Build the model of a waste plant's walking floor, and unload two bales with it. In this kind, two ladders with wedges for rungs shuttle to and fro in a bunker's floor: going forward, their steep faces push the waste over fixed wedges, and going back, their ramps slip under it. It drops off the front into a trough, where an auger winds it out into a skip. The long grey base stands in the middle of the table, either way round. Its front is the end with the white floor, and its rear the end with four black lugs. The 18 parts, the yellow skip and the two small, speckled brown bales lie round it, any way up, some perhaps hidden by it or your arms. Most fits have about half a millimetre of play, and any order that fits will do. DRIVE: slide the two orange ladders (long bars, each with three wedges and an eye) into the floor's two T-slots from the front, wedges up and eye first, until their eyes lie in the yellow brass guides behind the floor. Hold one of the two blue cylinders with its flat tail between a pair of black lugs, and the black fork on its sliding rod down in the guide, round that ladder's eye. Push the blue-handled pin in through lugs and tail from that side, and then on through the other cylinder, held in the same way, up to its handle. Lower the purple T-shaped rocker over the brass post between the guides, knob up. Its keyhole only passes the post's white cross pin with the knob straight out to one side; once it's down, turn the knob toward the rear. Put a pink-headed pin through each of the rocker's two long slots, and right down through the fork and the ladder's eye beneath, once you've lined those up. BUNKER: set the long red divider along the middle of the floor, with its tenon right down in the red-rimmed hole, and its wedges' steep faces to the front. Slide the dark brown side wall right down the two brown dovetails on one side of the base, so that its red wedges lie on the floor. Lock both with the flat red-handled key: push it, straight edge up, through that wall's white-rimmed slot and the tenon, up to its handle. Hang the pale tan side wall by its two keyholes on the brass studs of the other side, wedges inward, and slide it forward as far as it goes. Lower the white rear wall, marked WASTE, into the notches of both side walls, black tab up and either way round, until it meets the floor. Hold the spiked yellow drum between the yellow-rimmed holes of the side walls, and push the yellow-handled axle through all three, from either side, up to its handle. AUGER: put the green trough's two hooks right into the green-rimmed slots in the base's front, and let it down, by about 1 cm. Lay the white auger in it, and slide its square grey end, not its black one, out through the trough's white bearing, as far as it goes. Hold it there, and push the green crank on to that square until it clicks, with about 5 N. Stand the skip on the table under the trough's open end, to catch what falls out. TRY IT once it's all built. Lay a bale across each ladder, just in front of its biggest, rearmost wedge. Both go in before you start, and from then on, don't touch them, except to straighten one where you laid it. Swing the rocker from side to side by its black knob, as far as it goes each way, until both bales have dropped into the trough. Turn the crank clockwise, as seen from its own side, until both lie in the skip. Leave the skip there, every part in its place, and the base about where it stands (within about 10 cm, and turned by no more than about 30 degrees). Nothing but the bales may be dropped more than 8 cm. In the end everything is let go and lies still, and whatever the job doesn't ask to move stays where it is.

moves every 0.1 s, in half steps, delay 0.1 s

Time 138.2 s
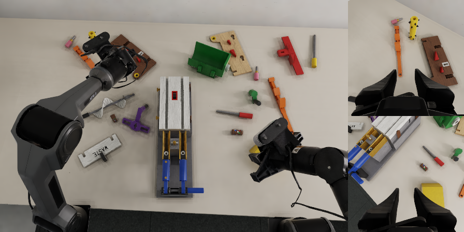C568 R550674298463586534578510561027 L442687374461579547579503561035

R529456557522522503500 L452518539508494500500
R535454558522524503500 L450520539508494500500
R539454560522526503500 L452524541508494500500
R531460550520520503500 L462518532506494500500
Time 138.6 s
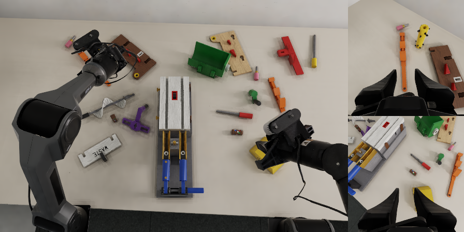C568 R555669305466583545585507553027 L432691379457577547577503564035

R528462543518518501500 L475516525506498498500
R528464541518516501500 L487514521
R528466539516516501500 L493512520506500496500
R524468537516514501500 L497512518
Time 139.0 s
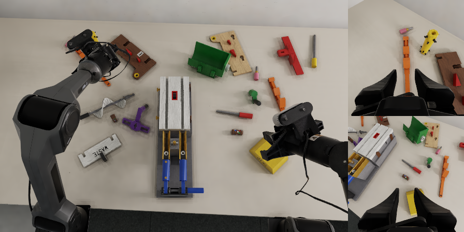C568 R559666309469580552589505545027 L427694382456577547576503565035

R522470533514510499500 L495508516
R520472529514510499500 L497506514
R520472529514510499500 L497506514
R520472529512510499500 L497506514
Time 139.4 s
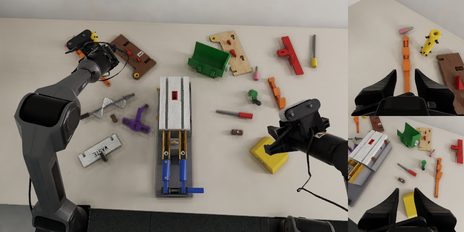C568 R561664312472577557591504540027 L426695384456577547575503566035

R520472529512510499500 L497508514
R515474525512506499500 L501504512
R511478521510506499500 L503502510
R507482518508504500500 L504498508
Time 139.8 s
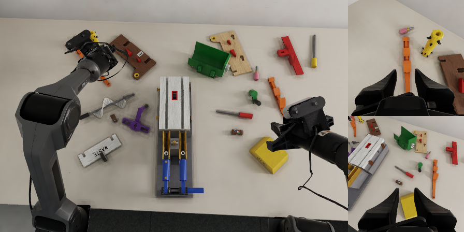C568 R563662314473576560593503538027 L425697385456577547576503565035

R507482516508502498500 L504498508
R507482516508502498500 L504498508
R507484516508502498500 L504498508
R505486514506502498500 L502500506
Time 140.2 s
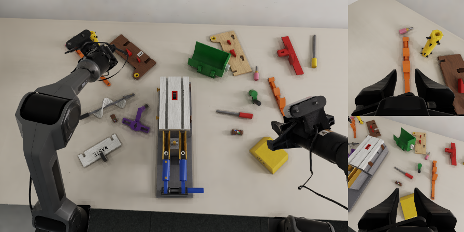C568 R563661314474575561593502537027 L425697385457576548576502566035

R505492510
R502496504
hold
hold
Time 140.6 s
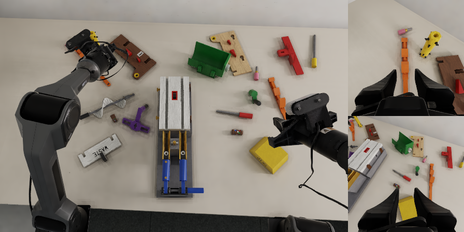C568 R564660316475573563593500536027 L425697386457576548575501566035

hold
L492514506
L487526515
L487524513
L489522513
L489518513
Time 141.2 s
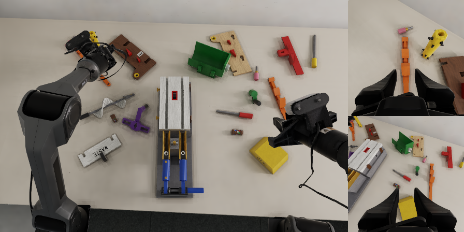C568 R564660316475574563593501536027 L423700387457577548575501566035

L493512510
L493512510
L493512510
L493512510
